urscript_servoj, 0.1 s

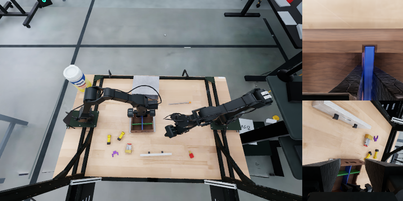R joints 17 83 56 -20 -4 84, -124 -83 169, -27 64 -72, -29 65 70, 42. L joints 7 119 82 -53 3 -88, 26 85 19, -7 1 -100, 6 -100 -1, 6. Camera -243 14 920, 40 1 -92, 2 -100 0
servoj([0.2906, 1.4429, 0.9803, -0.3425, -0.0717, 1.4633]) # right
rq_move(121) # right
servoj([0.1242, 2.0845, 1.4258, -0.9190, 0.0563, -1.5310]) # left
rq_move(236) # left

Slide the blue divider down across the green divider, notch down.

rq_move(120) # right
servoj([0.1251, 2.0918, 1.4193, -0.9099, 0.0581, -1.5301]) # left
rq_move(188) # left
